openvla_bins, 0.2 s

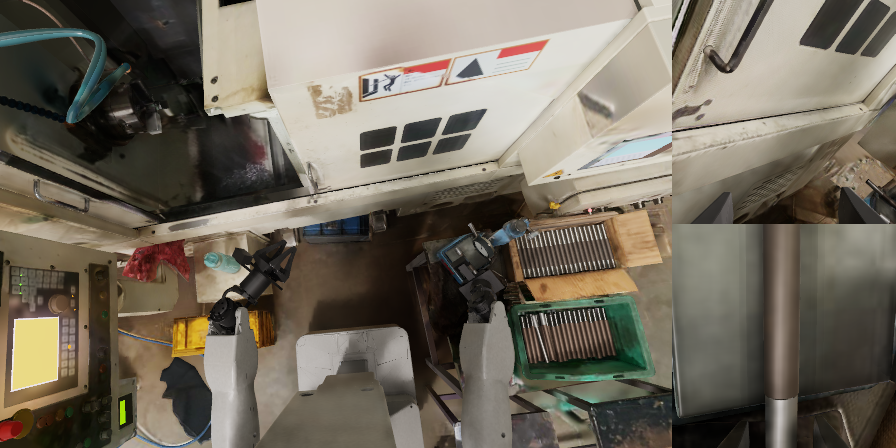R 434 160 1057, 27 -24 93, 72 -60 -36, 26. L -122 59 870, 63 -74 23, 66 37 -65, 43. Base. Head -10 52. Camera 1150, -8 -22 -97

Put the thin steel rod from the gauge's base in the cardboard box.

128 128 128 128 128 129 76 128 128 128 128 128 128 124 128 128 128 128 128
